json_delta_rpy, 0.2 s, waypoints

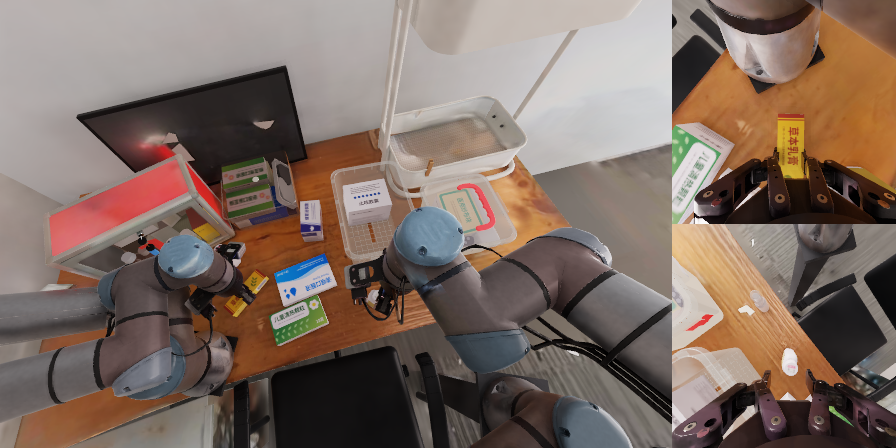R 215 -57 155, 0 7 -100, -96 29 2, 57. L 187 319 30, 0 0 -100, 48 88 0, 34. Camera 73 1 755, 44 11 -89, 14 -99 -6

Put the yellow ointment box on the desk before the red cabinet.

{"right": {"position": {"x": -7.1, "y": 6.0, "z": -23.4}, "rotation": {"roll": -4.1, "pitch": -0.1, "yaw": -5.7}, "grip": 0.67}, "left": {"position": {"x": -0.1, "y": 1.7, "z": -7.2}, "rotation": {"roll": 0.1, "pitch": -0.3, "yaw": 0.0}, "grip": 0.00}}
